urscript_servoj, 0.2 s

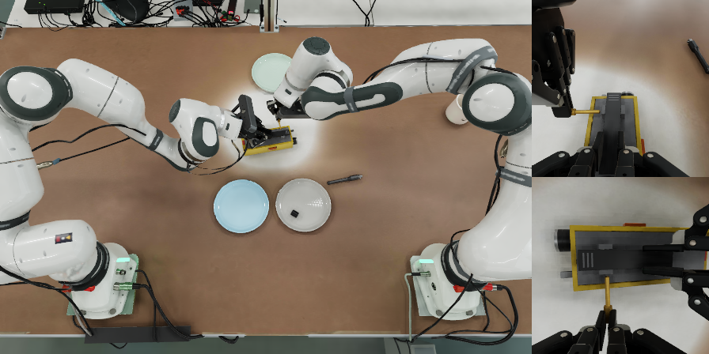R joints 2 53 46 -94 -37 139 -130, 516 -20 67, -3 25 -97, -18 95 25, 8. L joints 12 60 -59 -128 -18 198 83, 443 18 70, 14 -74 -66, -98 -17 -1, 19. Camera -91 17 1055, 35 1 -94, 0 -100 -1
servoj([0.0324, 0.9292, 0.8115, -1.6439, -0.6454, 2.4277, -2.2682]) # right
rq_move(231) # right
servoj([0.2024, 1.0453, -1.0357, -2.2296, -0.3198, 3.4561, 1.4491]) # left
rq_move(200) # left

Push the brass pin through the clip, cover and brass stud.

servoj([0.0281, 0.9256, 0.8067, -1.6592, -0.6497, 2.4509, -2.2610]) # right
rq_move(255) # right
servoj([0.1946, 1.0732, -1.0238, -2.2185, -0.3115, 3.4745, 1.4553]) # left
rq_move(255) # left
